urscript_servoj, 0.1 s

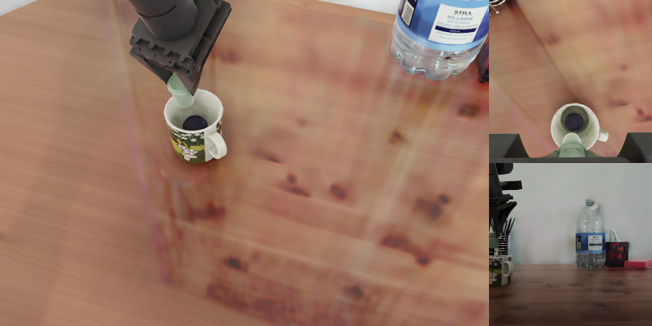R joints -16 105 93 -52 -3 -3, 392 -103 145, 42 -6 -90, -21 -98 -3, 33. Camera -40 -319 621, 57 17 -80, 29 -96 0
servoj([-0.2735, 1.8357, 1.6177, -0.9120, -0.0540, -0.0468])
rq_move(142)

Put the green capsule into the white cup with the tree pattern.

servoj([-0.2587, 1.8670, 1.6409, -0.9058, -0.0011, 0.0039])
rq_move(180)
